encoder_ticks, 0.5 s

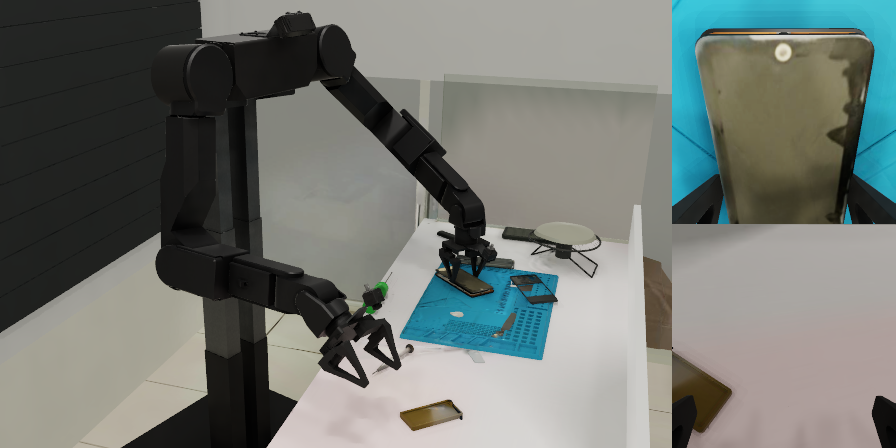R joints -6 10 0 -86 -1 1 34, 607 -275 123, 84 -8 -53, 0 -99 15, 99. L joints 13 -48 -41 81 47 -5 -65, 437 368 25, 1 0 -100, -43 -90 0, 69. Torso joints 20. Base. Camera 1217 -1219 797, -56 75 -34, 80 60 0
1985,2158,2051,1065,2037,2058,2437,99,2192,1497,1587,2968,2588,1990,1305,69,20,0,0,2048

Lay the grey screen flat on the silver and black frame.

1985,2158,2051,1065,2037,2058,2437,99,2192,1497,1587,2968,2588,1989,1305,79,20,0,0,2048
